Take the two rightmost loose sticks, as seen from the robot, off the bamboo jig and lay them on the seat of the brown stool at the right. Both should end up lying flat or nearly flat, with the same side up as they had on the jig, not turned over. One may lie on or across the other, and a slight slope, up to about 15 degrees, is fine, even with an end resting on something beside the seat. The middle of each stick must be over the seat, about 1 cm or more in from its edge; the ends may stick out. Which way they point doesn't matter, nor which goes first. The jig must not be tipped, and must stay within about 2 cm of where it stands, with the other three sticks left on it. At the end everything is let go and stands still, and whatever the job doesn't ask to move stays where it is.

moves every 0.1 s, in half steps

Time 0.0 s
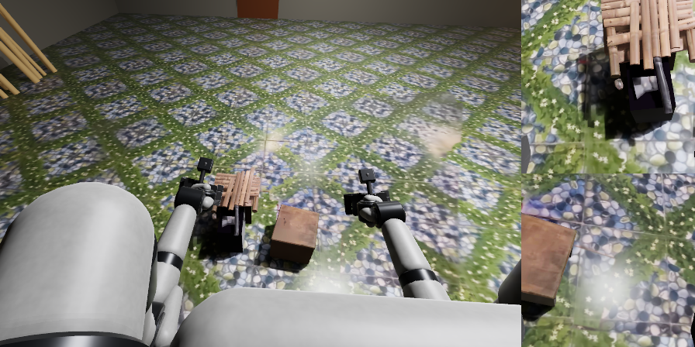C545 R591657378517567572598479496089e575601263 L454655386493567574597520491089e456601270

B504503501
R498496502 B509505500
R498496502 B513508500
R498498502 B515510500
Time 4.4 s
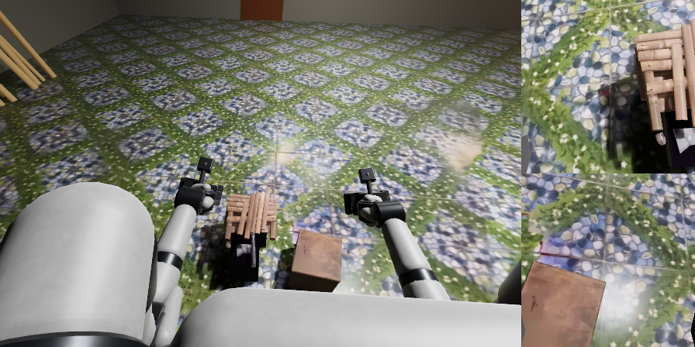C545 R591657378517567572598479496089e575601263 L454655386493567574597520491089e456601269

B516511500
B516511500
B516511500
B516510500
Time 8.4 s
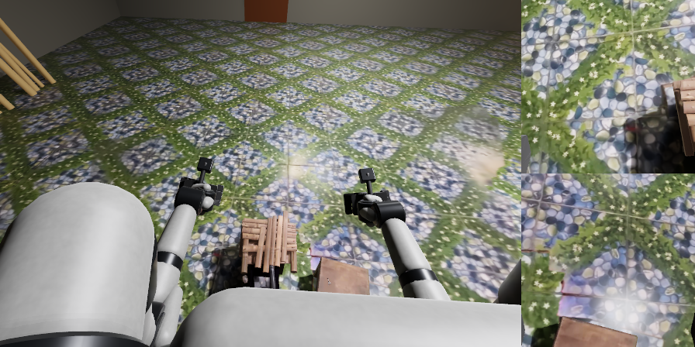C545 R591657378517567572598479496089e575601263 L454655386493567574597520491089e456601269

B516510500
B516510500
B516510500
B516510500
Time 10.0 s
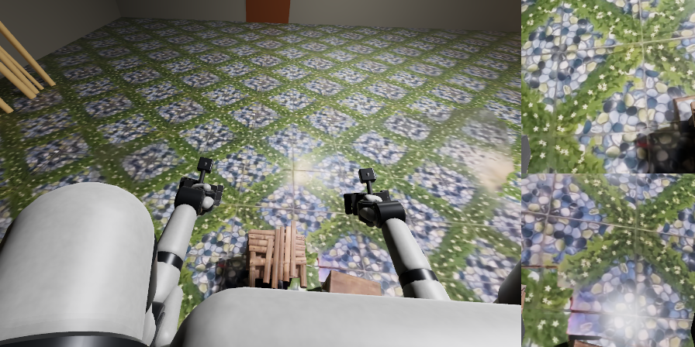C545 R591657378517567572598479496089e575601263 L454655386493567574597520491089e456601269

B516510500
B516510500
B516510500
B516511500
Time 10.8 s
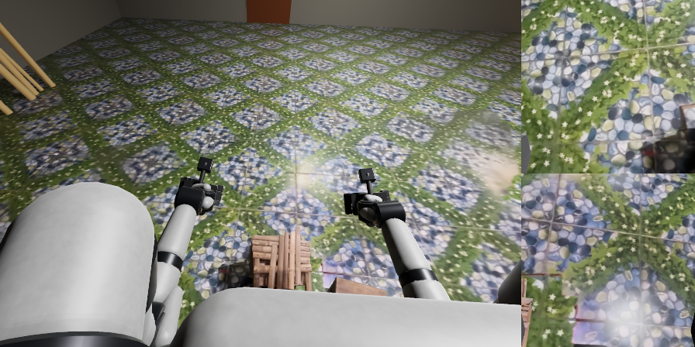C545 R591657378517567572598479496089e575601263 L454655386493567574597520491089e456601269

B516510500
B516510500
B512508500
B507505500
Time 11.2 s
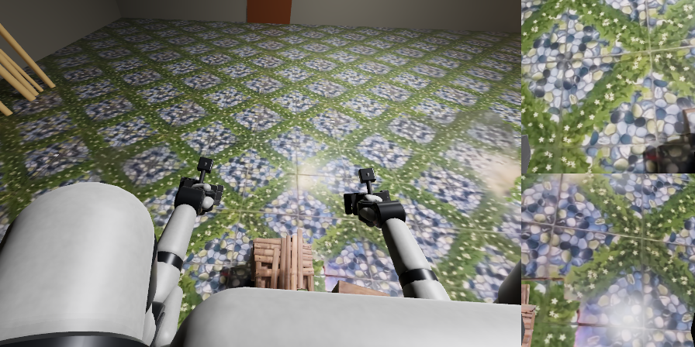C545 R591657378517567572598479496089e575601263 L454655386493567574597520491089e456601269

hold
hold
hold
hold
R496514500498500500460 L514526497494502494460
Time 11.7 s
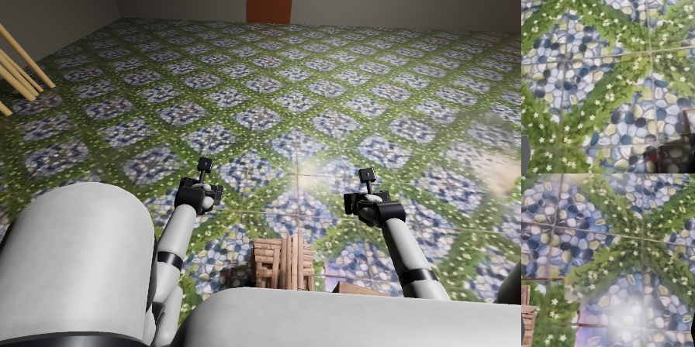C545 R591657378517567572598479496082e575601263 L454656386493568573597520490082e456601270

R490530499496502502460 L530554496487504489460
R488536497494502502466 L540566496485506485460
R482536499494502504487 L546560499485506485460
R480538503496502504500 L542556504487506485463
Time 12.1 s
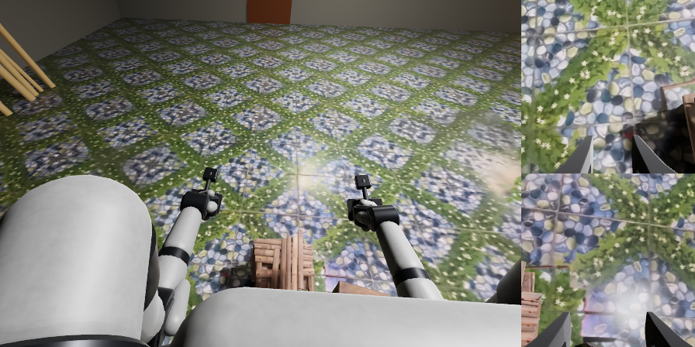C545 R590664377517571569598481496039e573601265 L459668385500575566598512486021e459599274

R480542501494502504500 L542554504487506485480
R480546499492502502500 L542556500487506485500
R478546501494502502500e468496528 L542556502487506485500
R476546503494502504500e466494530 L540556502487506485500
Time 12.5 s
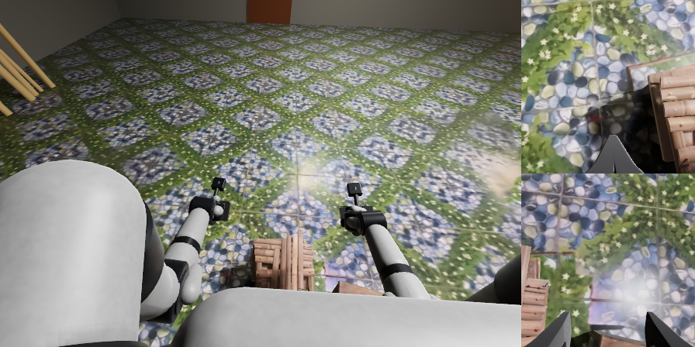C545 R586676375517575564598482495039e568601270 L468683383513582556598498481000e465595285

R472556500492502506500 L538552506487506485500
R470560502492500506500 L544550508487506485500
R472566502492502506500 L547554511489506487500
R474578493488502507500 L548558501491506486500
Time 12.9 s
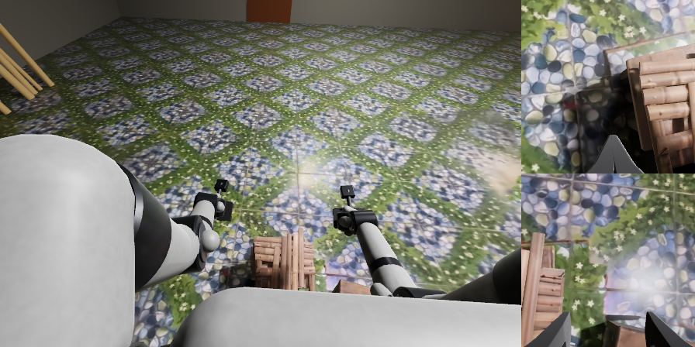C545 R580680375514579560599486495039e565599274 L473686384521585548597488479000e471585296

R482556493492502504500 L542544504491506488500
R484554497492502504500 L536552492489506491500e525548509
R490536501 L516536501492504494500e519538509
R482554493492502504500e480550505 L524538499494502492500
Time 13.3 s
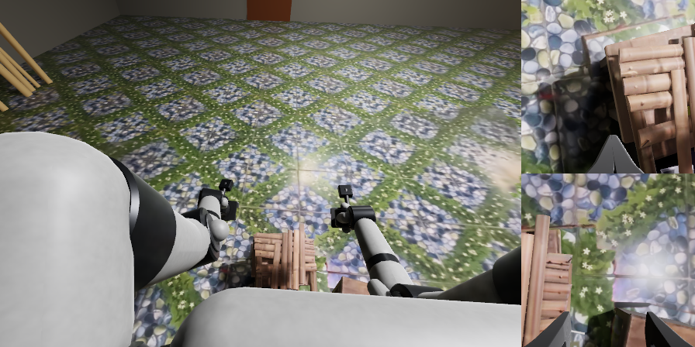C545 R578679375513582556599488494039e563599275 L478686382527587542596481478000e475583298

R486538499e482546499 L520528507496502494500
R476556493492502504500 L528538498494502492500
R486542495494502504500 L522534497492504492500
R475556491492502504500 L528544492491504490500
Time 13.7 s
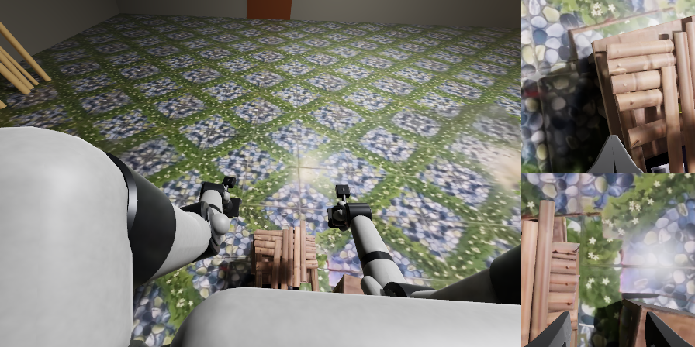C545 R576679374512584552599490493039e561599275 L482683382531587537594476477000e475581300

R486536499 L518534501494502492500
R480552495492500504500 L524542497491502490500
R488536499 L518532501492502492500
R480554493492502504500 L526540499494504492500
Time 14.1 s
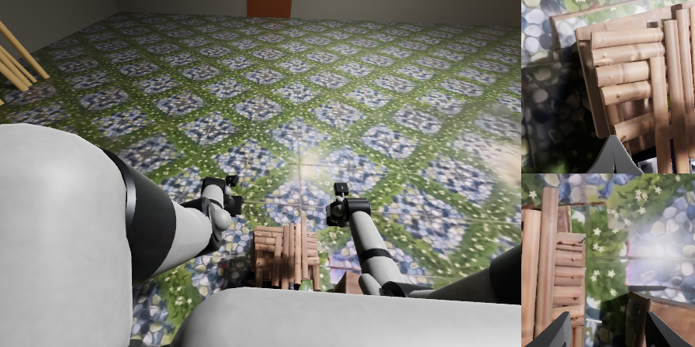C545 R573677373511586549599491493039e560599275 L485681381537587532593470477000e476580301

R484538501e482554499 L516530505496504494500
R480556493492502504500 L524542497494502492500
R486540497496502504500 L514530505494502494500e512556499
R481556491492500504500 L518540499494502492500e514566493
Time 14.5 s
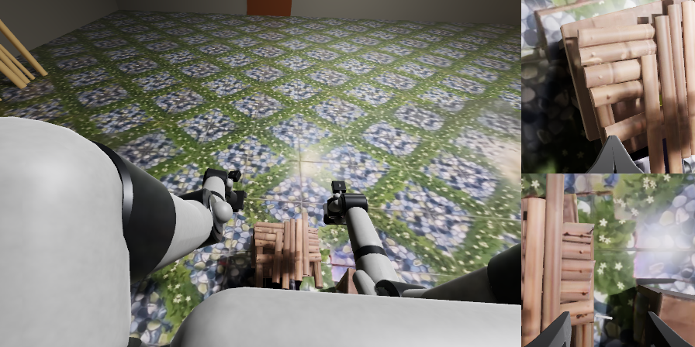C545 R571675373511588546599492492039e557599276 L488676382541587528591465476000e476577303

R488536499 L518538497494502494500
R479554491492502504500 L527548488491502490500
R484538499 L516538497492504494500
R478556495492502506500 L522544495492504492500
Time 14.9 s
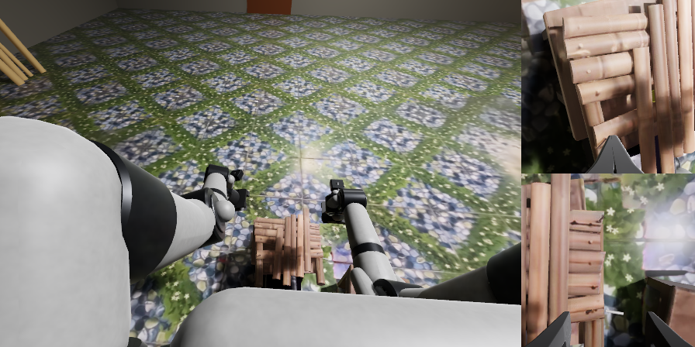C545 R568673372509590542599494491039e556599276 L492674381545586523589459478000e477577303

R488540499 L516534503492504494500
R478554493492500504500e480562505 L524544495492504492500
R488536501e482564501 L516536501492504494500
R474554493492502506500 L522546501494502498500
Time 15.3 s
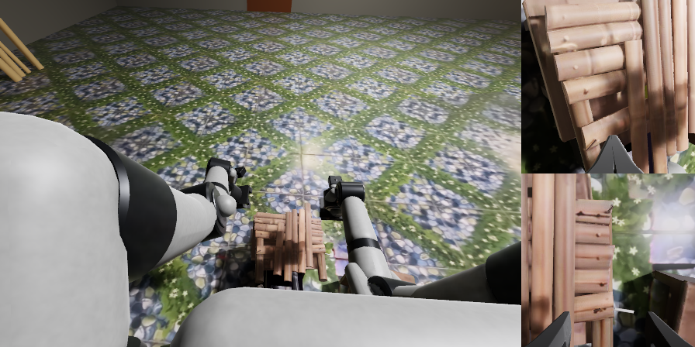C545 R565670371508592539599496491039e554598277 L495670380549585518586454478000e478575304

R476570493490502507500 L528556502
R469584490488502507500 L536566498
R475580491492502504500 L530568496
R478568497496502502500 L522562497
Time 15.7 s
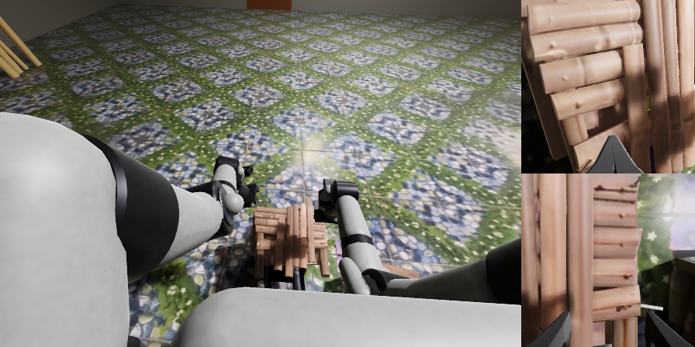C545 R560674369504594533599499490039e551596279 L501670380550585518586454478000e481574305

R480558499 L518552499
R486550499496502500500 L516544497
R490538497 L510532497
R492528500 L510526497
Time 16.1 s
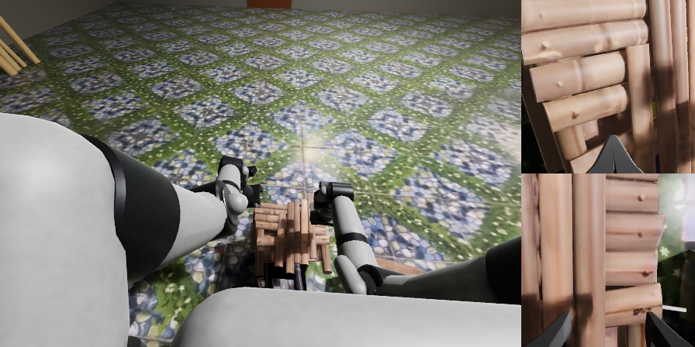C545 R557676368504595530599500489039e549596280 L504670380550585517586454478000e482574305

R492518506 L508524500
R492520504e482526497 L510524501
R494520500e482522497 L506522500
R486522497 L506520498
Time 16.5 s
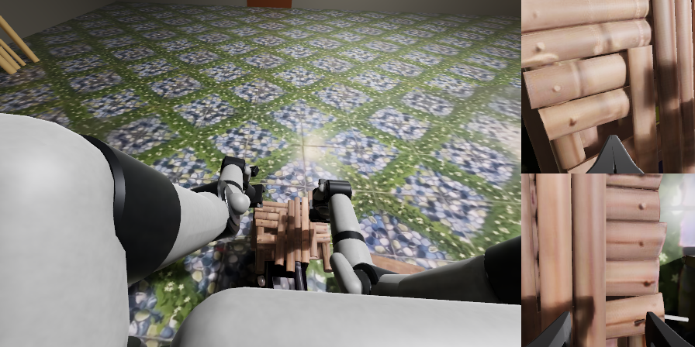C545 R557674369505595531599498489039e547596281 L506670380550585517586454478000e483574304

R490522497 L506518500
R492524496 L506518500
R492518498 L506516498
R494510500 L502510500
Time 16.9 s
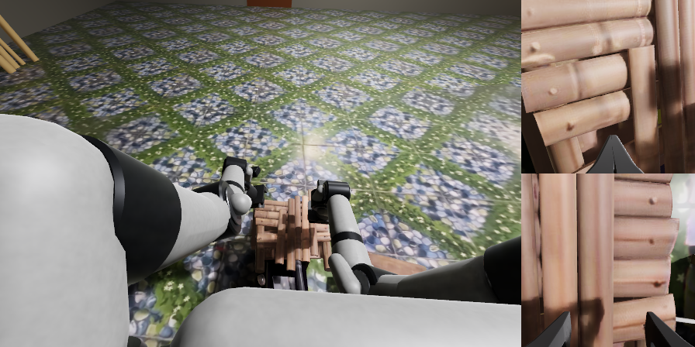C545 R556675369505595531599499489039e547595280 L507670379550585517586454478000e484574304

R496508498 L500506500
R496506498 L498504500
R498506498
R498504500
R498502500
hold
R498504500
R500504500
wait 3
R502512494 L523514485508500498500
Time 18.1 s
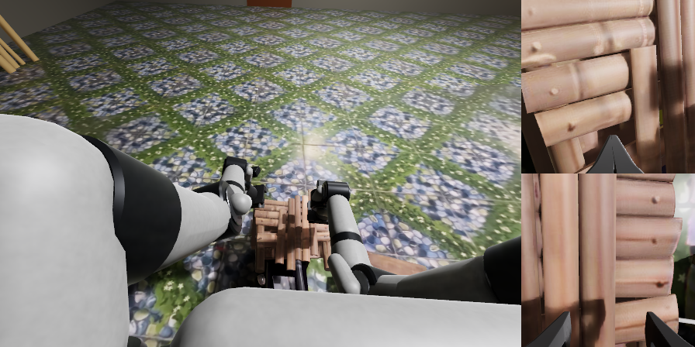C545 R555676369505595532599499489039e546596280 L508670380549585518586455478000e484576303

R501520488 L535526476512500497500
R501510486 L540516464510500497500
R504498500 L532510466
R506506496 L540520462506502496500
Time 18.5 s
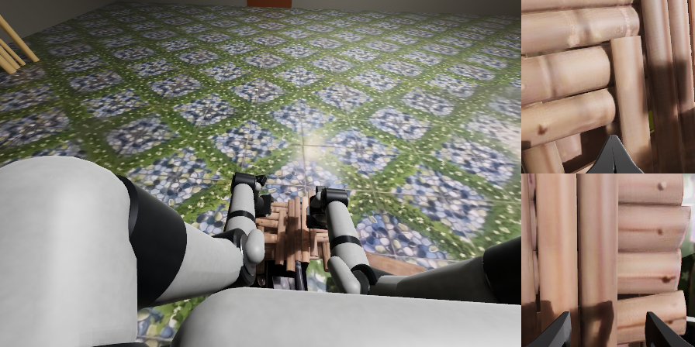C545 R555680367504595531599499489039e547596280 L513675375549584524586456475000e490590291

R507516488 L550520465514502495500
R505512490500498500500 L546518467510502495500
R507518484 L542526462508500496500
R507524480 L546518471518500497500
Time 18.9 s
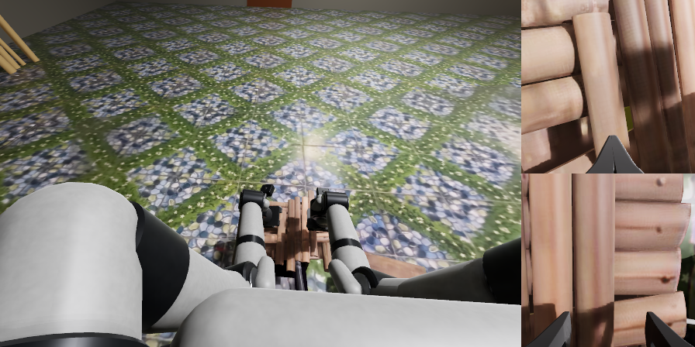C545 R556682366504594532599499489039e547596279 L521679369551580531586457471000e494596281

R505518484 L541510478514502497500
R503524488 L523528479
R504530496 L502532502
R504530496 L504526508
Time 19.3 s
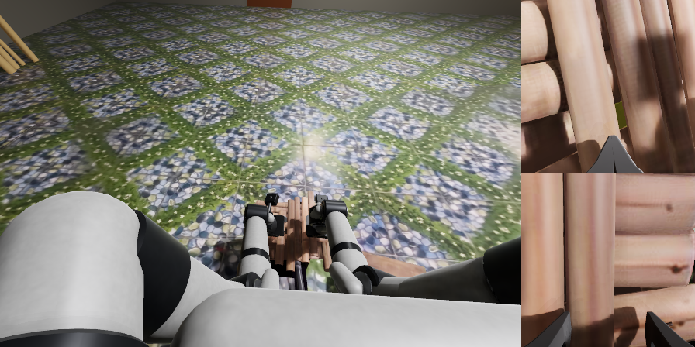C545 R556688364504595532599500490039e548596280 L524686365551579533585458469000e495598278

R504520504 L510514505
R531520488 L509506510e485490519
R557518477e520506491 L504510504
R557518473 L498508502
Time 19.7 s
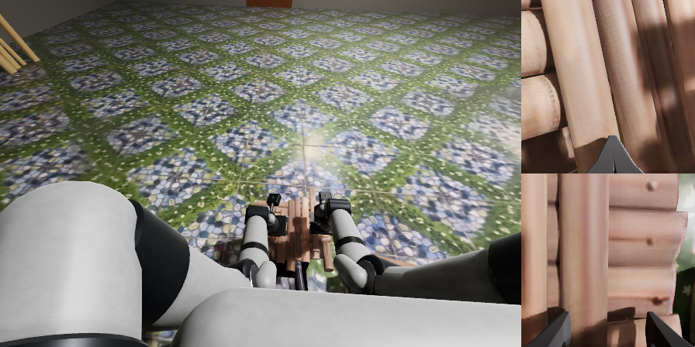C545 R561688367503594535600500490040e550594283 L527687367552578534584457468000e494595283

R540498472494502496500 L495506510
R513478477 L493506514
R509478483 L491504511
R494488492 L494504502
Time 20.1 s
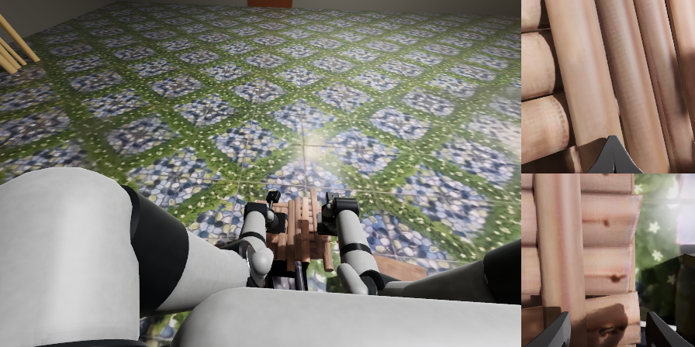C545 R564685364504594533599499489040e550597278 L527687370553578534584456468000e492592288

R482498493 L494504498
R475502491 L494502498
R478498495 L496500498
R482496499 L496500498
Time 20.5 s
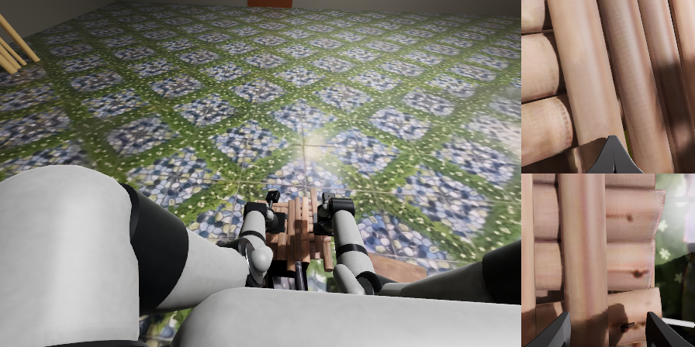C545 R561685364504594533599500489040e548598278 L526688370553578534584457468000e492591289

R484496499 L496500496
R484498497 L496502496
R482498497 L498502496
R488500495
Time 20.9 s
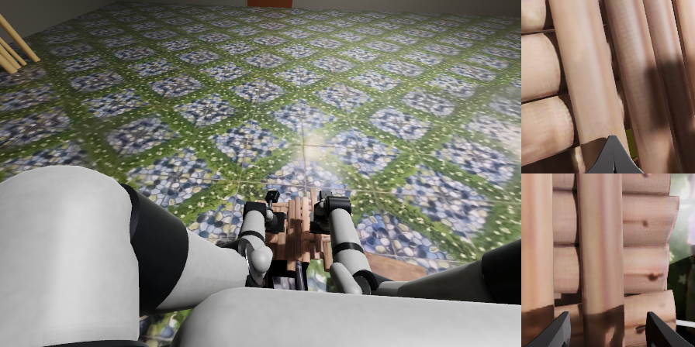C545 R558684365504594533599500489040e547597278 L526688370552578534585457468000e492591289

R494502492
R498502492
R498502492
R500500494
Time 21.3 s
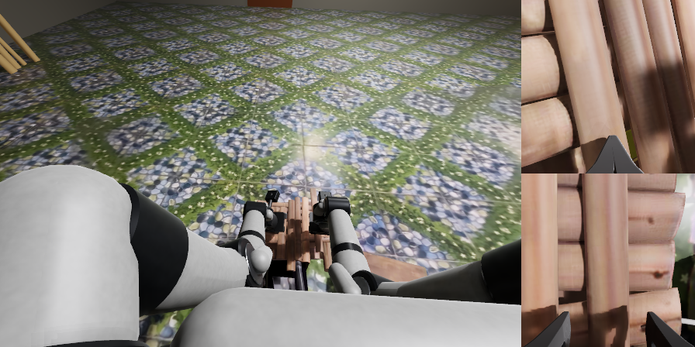C545 R558684365504594533599500489040e547597278 L526687371552578534585457468000e492591289

R500500494
hold
hold
hold
